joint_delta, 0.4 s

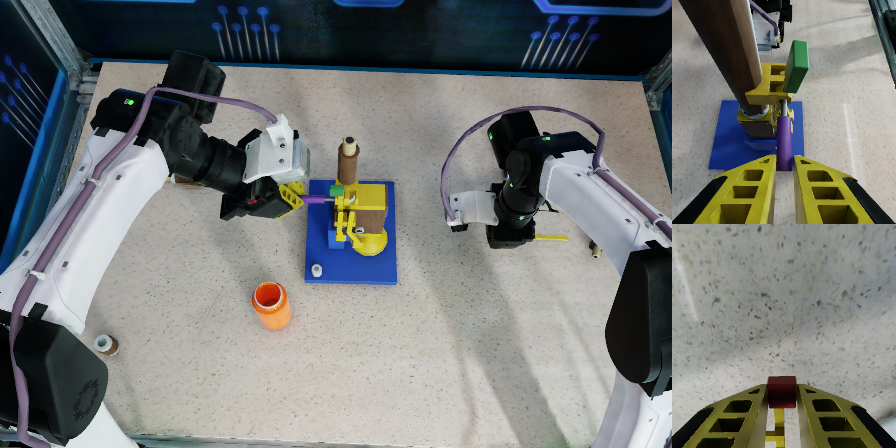R joints 13 120 92 -60 3 -77, 398 -227 41, 3 -3 -100, 100 0 3, 17. L joints -13 105 98 -67 48 68, 354 96 224, 1 -75 -66, -100 -3 2, 9. Camera 34 34 826, 43 1 -90, 4 -100 1

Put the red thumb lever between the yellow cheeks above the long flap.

R602308382612592634483 L500500500500500500491
